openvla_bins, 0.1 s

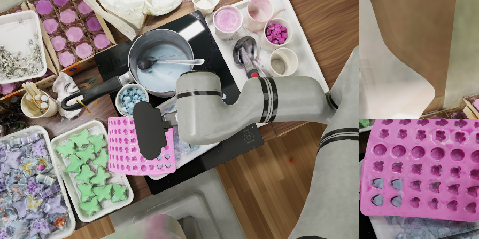R 27 4 693, 0 8 100, -17 -98 8, 20. L -594 -75 636, -12 -77 63, 99 -15 1, 66. Camera 771, -1 -8 -100

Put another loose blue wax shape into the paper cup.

128 128 128 128 128 128 46 128 128 128 128 128 128 255
